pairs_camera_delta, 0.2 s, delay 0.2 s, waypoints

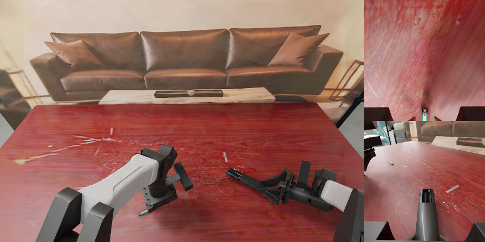R 290 243 720, -83 -22 52, 55 -52 66, 33. L -112 293 671, 2 71 70, 42 63 -65, 27. Camera 703, 0 -73 -69

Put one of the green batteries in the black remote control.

R: position x=+0 y=+0 z=-1 rotation rx=+0.0 ry=-0.1 rz=+0.1 grip=-13 | L: position x=-2 y=+10 z=+10 rotation rx=-0.5 ry=-0.4 rz=+0.2 grip=-1
